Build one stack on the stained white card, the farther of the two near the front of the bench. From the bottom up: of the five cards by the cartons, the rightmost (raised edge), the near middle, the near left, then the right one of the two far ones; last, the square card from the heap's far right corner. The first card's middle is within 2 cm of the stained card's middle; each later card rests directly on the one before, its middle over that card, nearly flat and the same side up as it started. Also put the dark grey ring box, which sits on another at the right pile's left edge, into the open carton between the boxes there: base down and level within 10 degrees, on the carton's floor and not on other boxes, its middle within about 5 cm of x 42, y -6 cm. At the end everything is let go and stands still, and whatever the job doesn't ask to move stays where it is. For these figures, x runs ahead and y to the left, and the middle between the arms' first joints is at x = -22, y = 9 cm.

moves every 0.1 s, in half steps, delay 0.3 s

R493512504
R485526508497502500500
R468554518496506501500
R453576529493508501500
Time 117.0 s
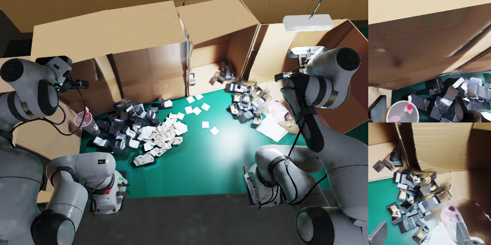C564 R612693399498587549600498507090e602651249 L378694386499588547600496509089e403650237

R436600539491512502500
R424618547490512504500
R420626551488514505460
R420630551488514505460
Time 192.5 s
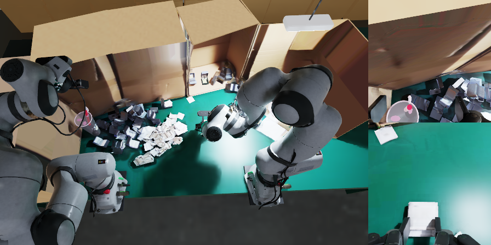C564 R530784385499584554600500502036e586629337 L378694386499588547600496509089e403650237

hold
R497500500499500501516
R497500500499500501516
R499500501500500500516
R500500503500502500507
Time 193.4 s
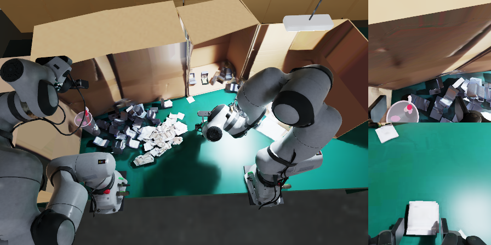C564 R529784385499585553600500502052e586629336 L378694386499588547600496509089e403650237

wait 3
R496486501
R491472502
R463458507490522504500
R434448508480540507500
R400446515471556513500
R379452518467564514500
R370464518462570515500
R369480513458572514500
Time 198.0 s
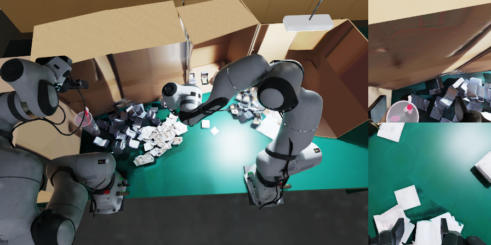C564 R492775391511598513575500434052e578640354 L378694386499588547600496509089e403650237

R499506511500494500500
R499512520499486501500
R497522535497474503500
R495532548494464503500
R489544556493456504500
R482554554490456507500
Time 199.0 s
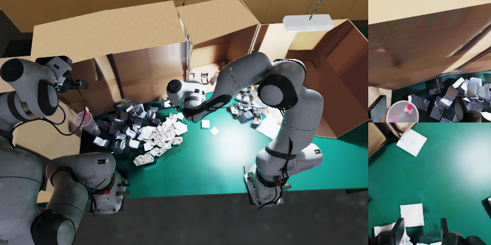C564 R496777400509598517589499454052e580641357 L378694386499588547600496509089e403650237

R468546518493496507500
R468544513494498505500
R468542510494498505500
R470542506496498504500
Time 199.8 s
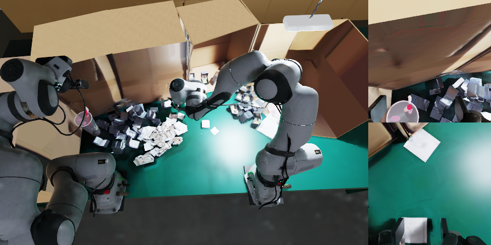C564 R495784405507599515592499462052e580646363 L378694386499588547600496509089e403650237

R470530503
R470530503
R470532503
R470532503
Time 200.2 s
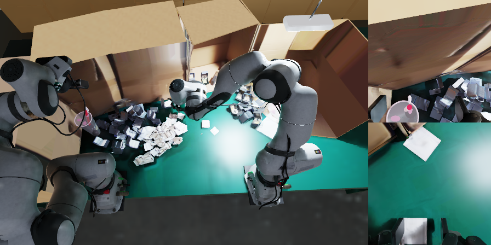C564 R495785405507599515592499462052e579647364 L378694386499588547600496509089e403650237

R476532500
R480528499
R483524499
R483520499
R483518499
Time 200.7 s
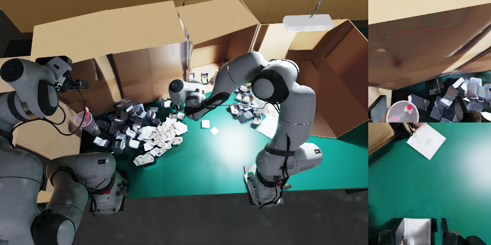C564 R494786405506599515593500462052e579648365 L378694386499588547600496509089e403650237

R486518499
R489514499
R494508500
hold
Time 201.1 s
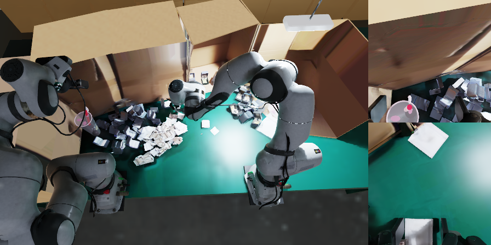C564 R493788405506599514593500462052e578650366 L378694386499588547600496509089e403650237

hold
R503494500
R503494500
R503496500
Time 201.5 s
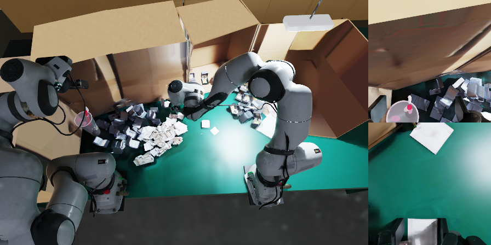C564 R491790405505599513592500462052e577652367 L378694386499588547600496509089e403650237

R503496500
R503496500
R503496500
R503496500
R503496500
R503496500
R503496500
R503496500
R503496500
R504496499
R504496499
R504496499
R503498497
R504500496
R504502496
R504502496
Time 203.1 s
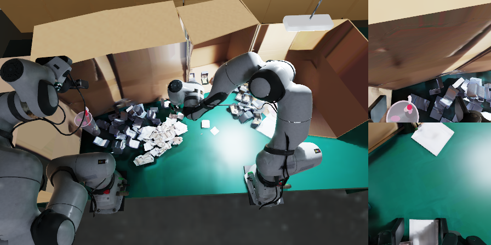C564 R491789405505599513592500462052e577651367 L378694386499588547600496509089e403650237

R504502496e501498499
R503502497e500500500
Re500500500
Re500500500
hold
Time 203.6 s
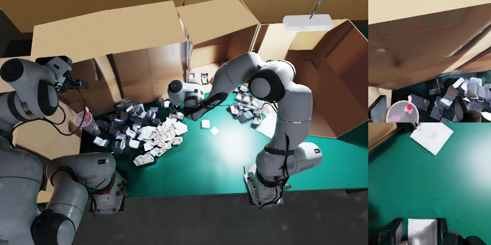C564 R492789405505599513592500462052e577651367 L378694386499588547600496509089e403650237

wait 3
R500502500500500500469
R500502500500500500469
R500502500500500500471
R500502500500500500486
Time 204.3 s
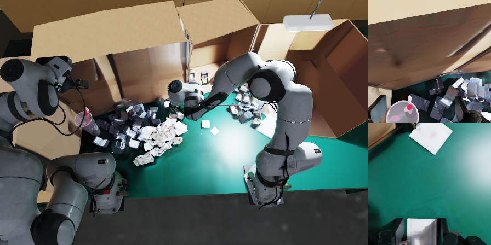C564 R492789405505599513592500462051e577651367 L378694386499588547600496509089e403650237

R499502501500500500486
R499502501500500500486
R499502501
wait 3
R510498502
R518494502
R525468501500496500490
R533444500500492500490
R556424484500478500490
R581416467499468501490
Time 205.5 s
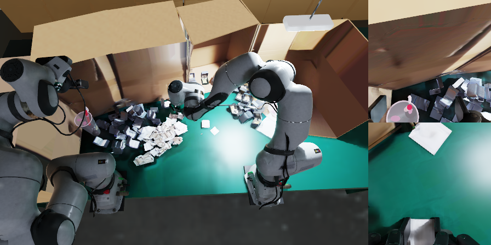C564 R492789405506599513592500461035e578650366 L378694386499588547600496509089e403650237

R599434451497464500490
R612456445496464498490
R609476445496468498490
R605486446496470498490
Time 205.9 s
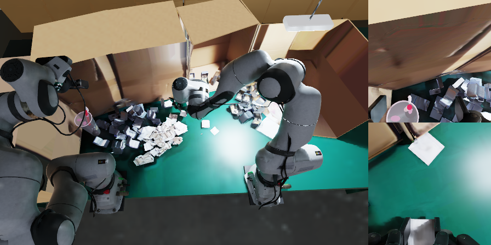C564 R498781405504599515596501471035e584644362 L378694386499588547600496509089e403650237

R595490449497470500490
R587490456499472501490
R561488469499480501490
R552490477500486500490
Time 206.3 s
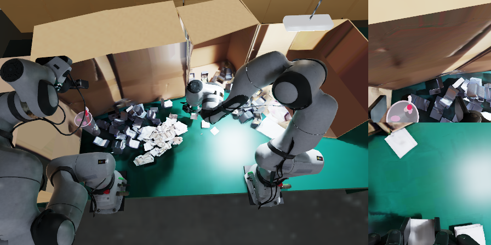C564 R513779398502599515599500487035e591635352 L378694386499588547600496509089e403650237

R541492482501488501490
R532494485501490501490
R529496487501492501490
R519494494
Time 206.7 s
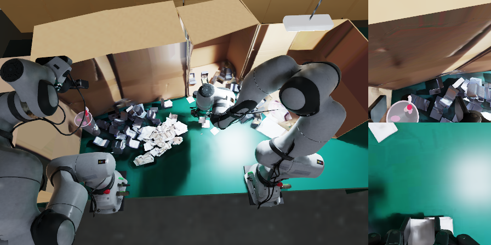C564 R524779393501599514600499497035e595631345 L378694386499588547600496509089e403650237

R510496499
R503498503
R500502506
R497504508
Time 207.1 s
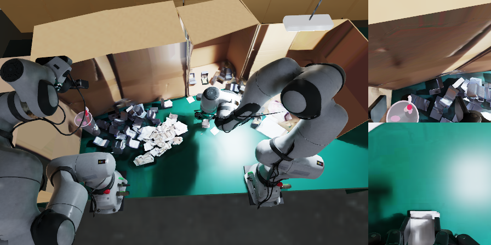C564 R529781390501599514600499500035e595630342 L378694386499588547600496509089e403650237

R493504507
R487504504
R483504502
R483506502
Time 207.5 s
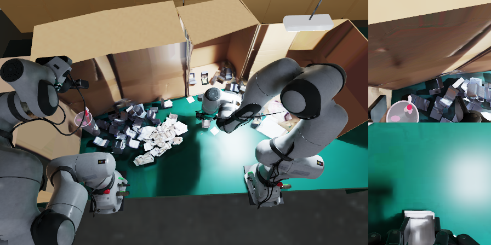C564 R531782390501599514600498501035e595630342 L378694386499588547600496509089e403650237

R483506502
R481508503497498506490
R480506502497498506490
R479506500497498506490
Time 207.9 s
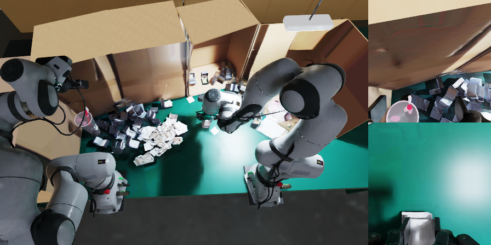C564 R532782390502599515600498501035e595630343 L378694386499588547600496509089e403650237

R477506499497500506490
R477504499495500507490
R480504499497500506490
R483504502
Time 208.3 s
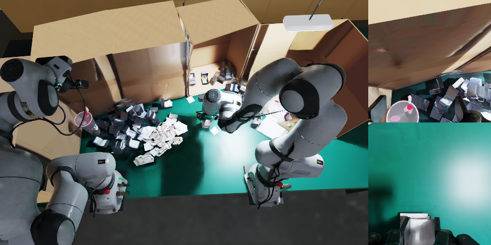C564 R532783391502599516600498501035e595630343 L378694386499588547600496509089e403650237

R488502505
R491500505
R496498504
R500498503
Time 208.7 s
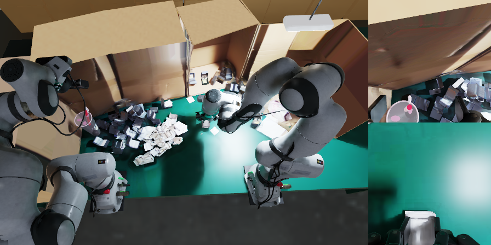C564 R530783390500599515600500502035e595630344 L378694386499588547600496509089e403650237

hold
R504498502
R504498502
R504498502
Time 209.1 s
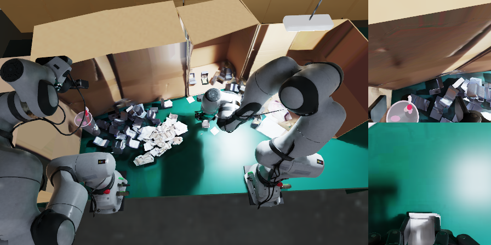C564 R529784390499599514600501501035e595631346 L378694386499588547600496509089e403650237

R504498502
R504498502
R504498502
R504498502
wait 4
R501498501500500500514
R501498501500500500513
R501498501500500500513
R501498499500500500505
hold
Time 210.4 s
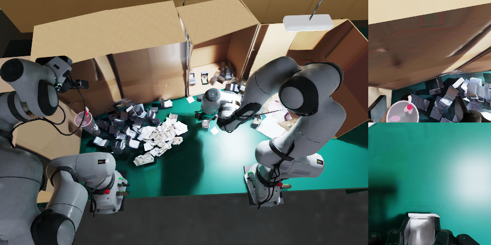C564 R529784390499599514600500501039e595631346 L378694386499588547600496509089e403650237

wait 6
R503484500
R504468499
R505434493501500499532
R511406488503498497532
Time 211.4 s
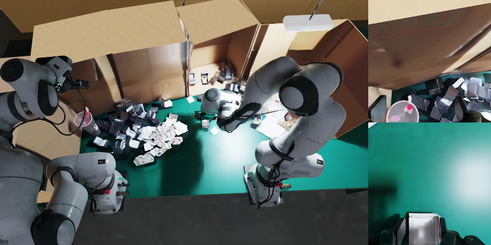C564 R529783390499599514600501501048e595631345 L378694386499588547600496509089e403650237

R519390485506498495531e396464222
R529378484510498491517e404478204
R525380488513498494500e424492229
R509378492516498497500e454502261
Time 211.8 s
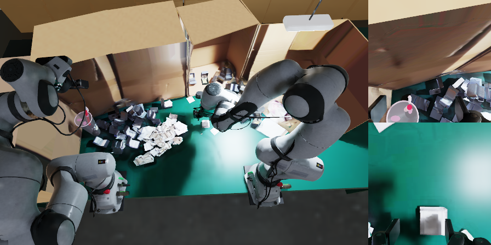C564 R526776389496600509600504501070e594628335 L378694386499588547600496509089e403650237

R497396497517496501500e479508319
R497430500514498501500
R503468500507498502500
R506494500
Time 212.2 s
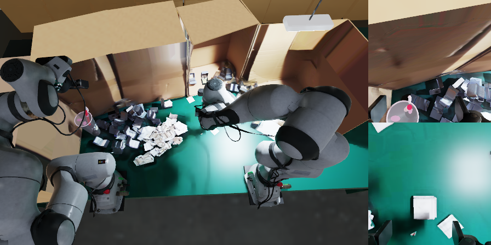C564 R529765387500600510600500501080e584625310 L378694386499588547600496509089e403650237

R503502500496500504500
R499500501496500504500
R494500500496500504500
R490502495
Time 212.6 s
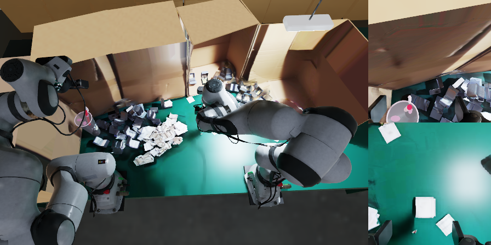C564 R530758387502599516600498502080e583626296 L378694386499588547600496509089e403650237

R489504491
R489504491
R492504494
R496502498
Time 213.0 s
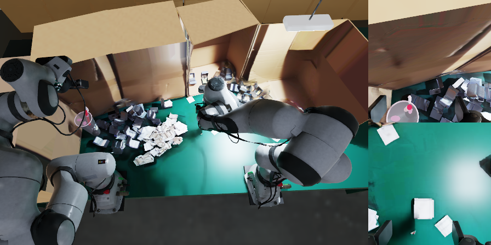C564 R530758388501599516600499501080e583626296 L378694386499588547600496509089e403650237

hold
R497500503
R497498503
R496498504
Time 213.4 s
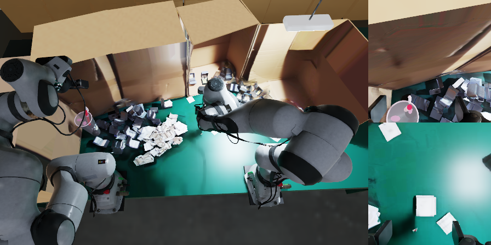C564 R530759387500599514600500502080e584626297 L378694386499588547600496509089e403650237

R496496504
R498498504
hold
hold
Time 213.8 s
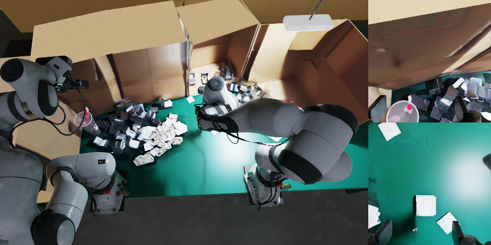C564 R529759387500599514600500502080e584626297 L378694386499588547600496509089e403650237

hold
hold
hold
hold
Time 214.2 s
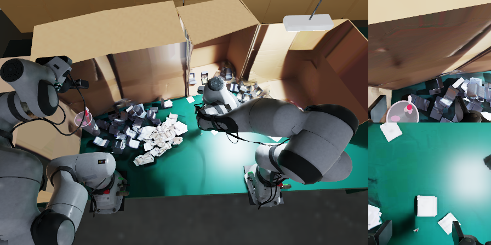C564 R529759387500599514600500502080e584626297 L378694386499588547600496509089e403650237

hold
hold
hold
hold
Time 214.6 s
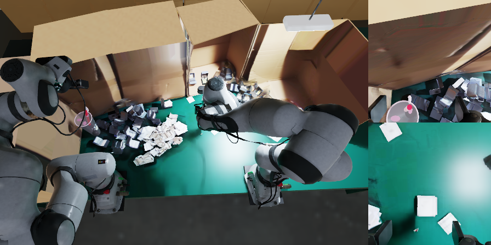C564 R529759387500599514600500502080e584626298 L378694386499588547600496509089e403650237

hold
hold
hold
hold
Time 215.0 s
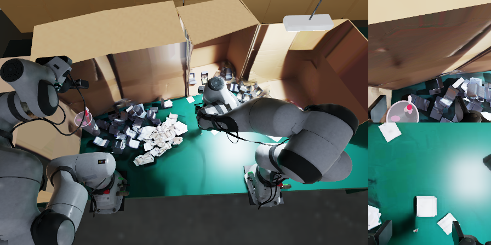C564 R529759387500599514600500501080e584626298 L378694386499588547600496509089e403650237

done
